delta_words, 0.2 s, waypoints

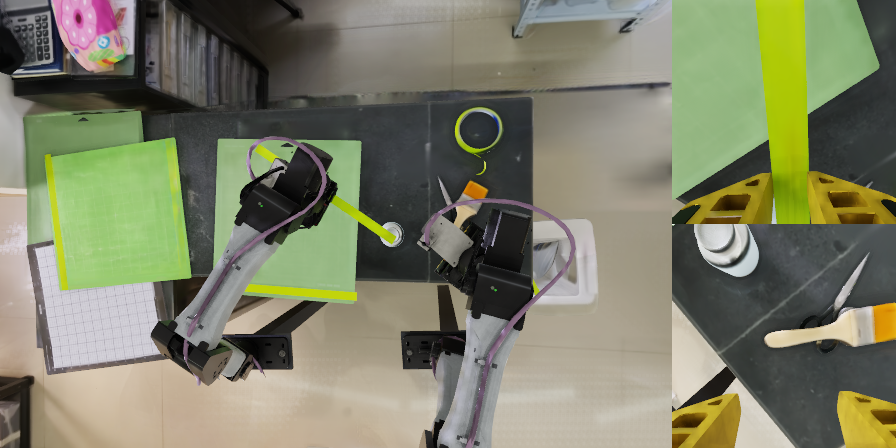R 43 894 -63, -26 95 17, 59 2 80, 51. L -210 914 40, 10 98 14, 52 -17 84, 17. Camera 1055, -20 98 -2, 98 20 0

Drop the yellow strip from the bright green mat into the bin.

R left 44 up 26 away 9 tipaway 9 ccw 3 tipleft 5 open 1 L right 0 tipaway 0 close 4
